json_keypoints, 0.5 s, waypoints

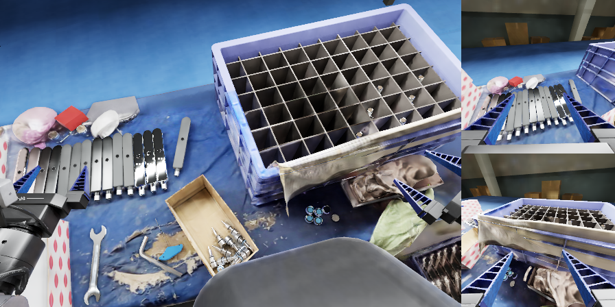R 250 -410 233, 89 38 -24, 39 -92 1, 103. L 439 316 218, 93 -27 -26, -27 -96 3, 103. Camera 143 15 744, 42 -11 -90, -25 -97 0
{"right": {"points": [142.5, -456.2, 262.2, 225.3, -353.8, 233.0, 274.0, -467.2, 233.8]}, "left": {"points": [328.0, 348.2, 249.4, 422.8, 256.7, 220.1, 456.0, 375.5, 216.6]}}

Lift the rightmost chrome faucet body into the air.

{"left": {"points": [349.5, 305.5, 252.9, 440.2, 222.0, 207.6, 470.6, 324.6, 205.7]}}
